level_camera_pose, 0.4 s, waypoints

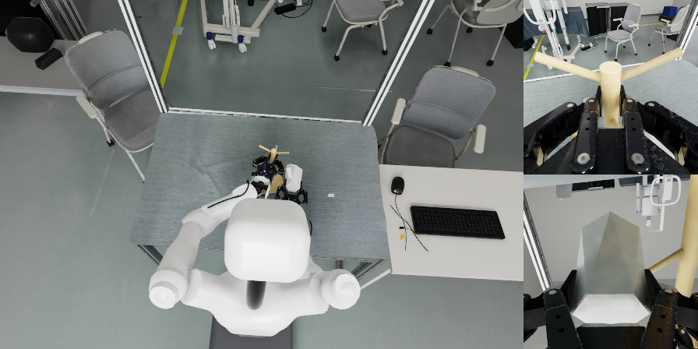R 171 1231 660, 15 -7 99, -99 -8 15, 66. L 78 1128 728, 30 30 91, 95 1 -32, 23. Camera 1362, 2 87 49, 100 -3 0
R543808415515493599401492515066 L520782432530530591595501468023

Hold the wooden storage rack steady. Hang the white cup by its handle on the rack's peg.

R538811416516493599401491515025 L520782432530530591595501468000
